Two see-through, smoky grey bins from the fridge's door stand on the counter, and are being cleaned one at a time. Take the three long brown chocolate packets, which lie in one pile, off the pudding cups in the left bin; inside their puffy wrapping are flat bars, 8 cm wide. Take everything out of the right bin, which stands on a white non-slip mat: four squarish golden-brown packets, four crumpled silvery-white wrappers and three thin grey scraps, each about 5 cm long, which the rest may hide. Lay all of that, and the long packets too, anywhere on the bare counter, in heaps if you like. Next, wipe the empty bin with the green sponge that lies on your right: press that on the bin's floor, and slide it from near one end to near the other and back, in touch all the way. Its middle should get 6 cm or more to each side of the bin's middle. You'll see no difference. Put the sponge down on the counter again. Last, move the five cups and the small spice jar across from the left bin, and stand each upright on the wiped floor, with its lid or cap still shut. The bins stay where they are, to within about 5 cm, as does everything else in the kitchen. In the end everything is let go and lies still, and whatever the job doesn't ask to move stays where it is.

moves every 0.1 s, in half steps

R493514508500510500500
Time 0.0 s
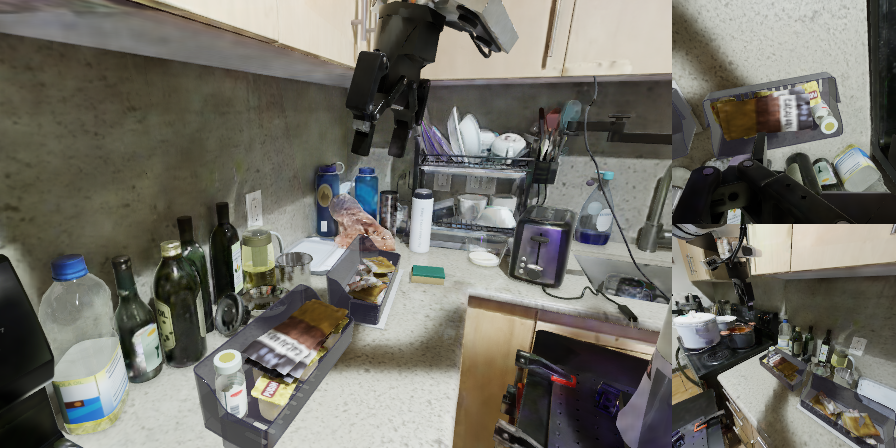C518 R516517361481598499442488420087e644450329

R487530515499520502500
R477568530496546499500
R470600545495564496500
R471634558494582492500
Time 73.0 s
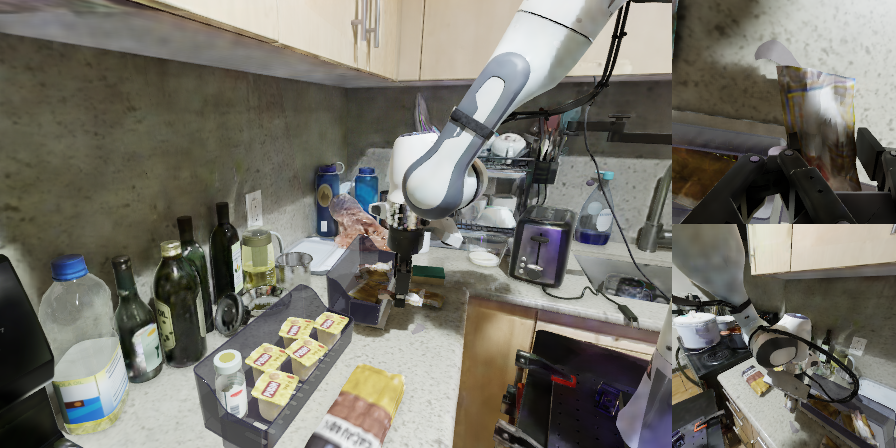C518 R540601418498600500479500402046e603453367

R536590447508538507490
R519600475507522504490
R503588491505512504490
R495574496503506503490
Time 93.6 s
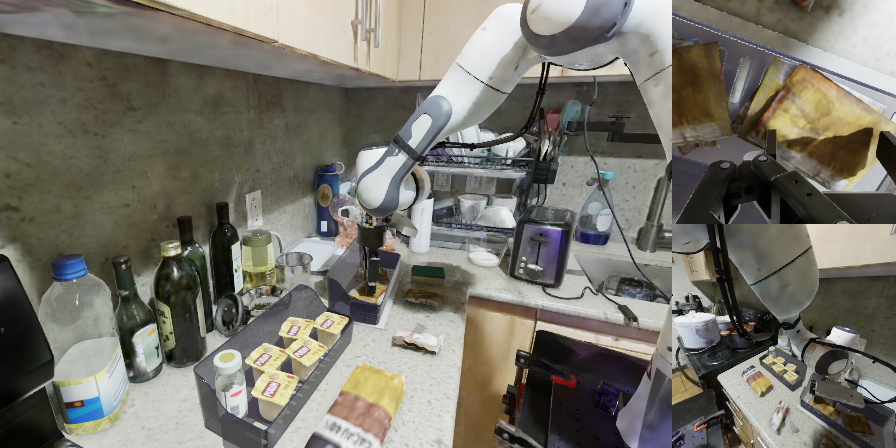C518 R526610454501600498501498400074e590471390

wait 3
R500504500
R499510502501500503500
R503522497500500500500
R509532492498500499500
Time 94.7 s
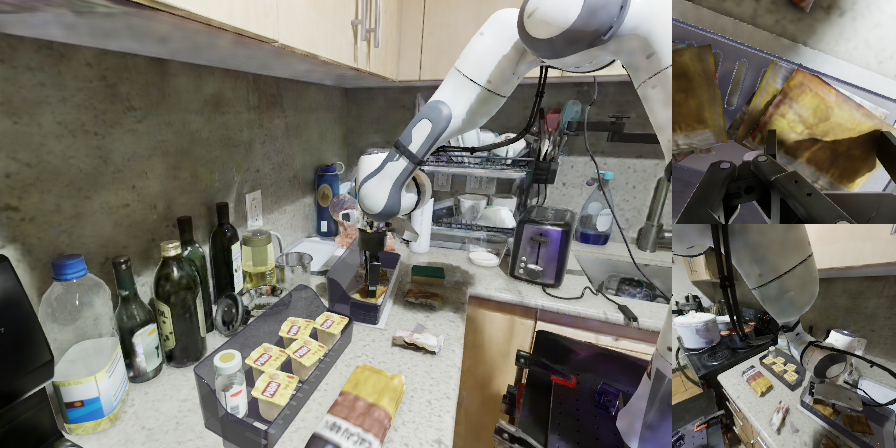C518 R526613453500600498501498400074e589471391

R516538482493500496500
R517538480493500496500
R506538487492506493500
R494538492492510493500
R484538497492512493500
R476538503492514493500
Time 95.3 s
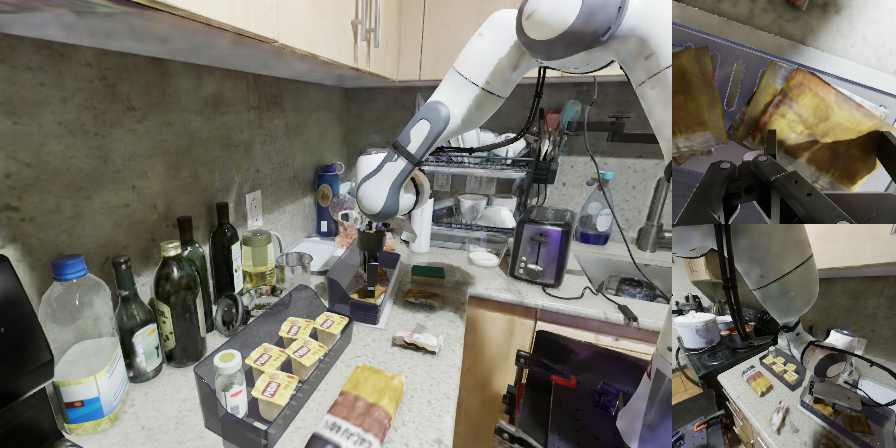C518 R525613453501600498497498400074e589472391

R475538505493510496500
R475538505493508496500
R483538501492512498500
R488538498492518498500
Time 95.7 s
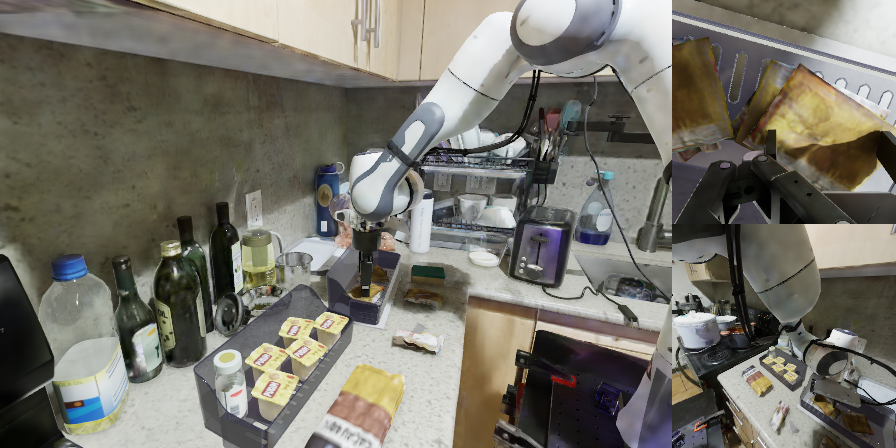C518 R523613455501600498492498400074e587473391

R492536498494534498500
R497536497494546498500
R500536494494560498500
R504536493496568499500
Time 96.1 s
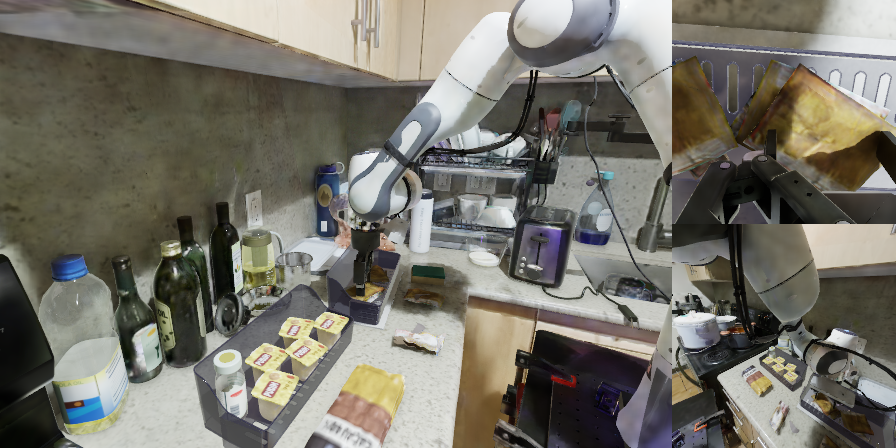C518 R522613455501600499470499405074e586474390

R508536490496570499500
R510536489496570499500
R514536483494562498500
R516536482494556498500
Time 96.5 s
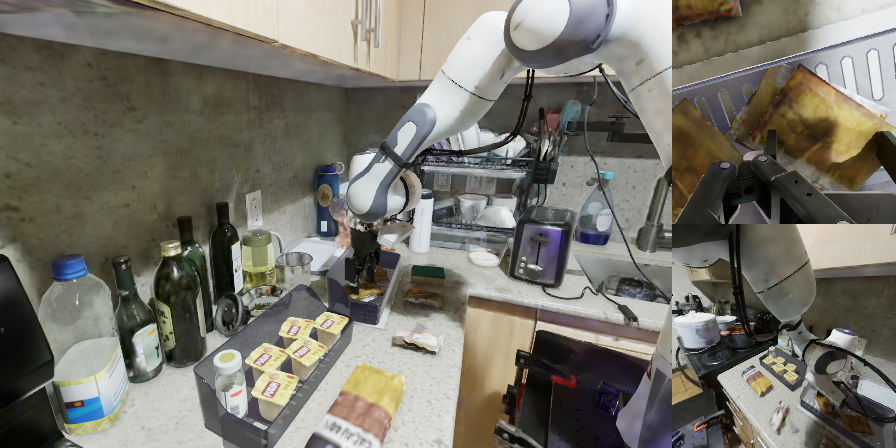C518 R522613456500600500443500418074e584474389

R518536478492544498500
R518536477492534498500
R519536473492524498500
R520536471491518497500
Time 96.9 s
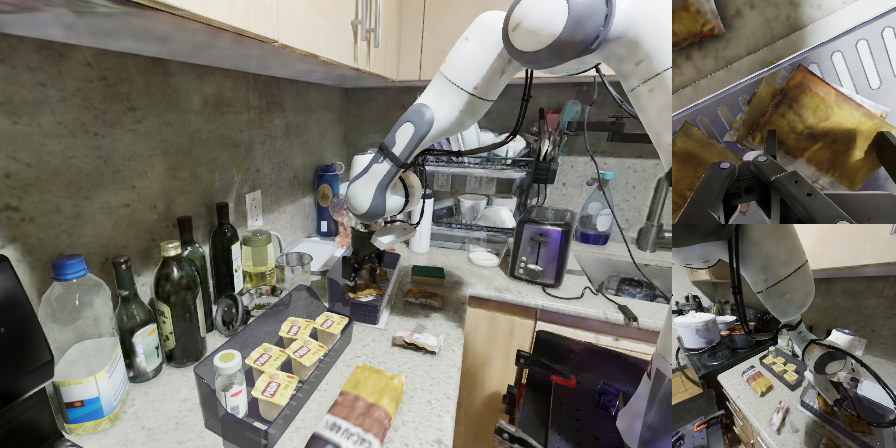C518 R522613457500600500429500430074e583474388

R520536471491512497500
R521536469491508497500
R516522476492506498500
R511506480494504500500
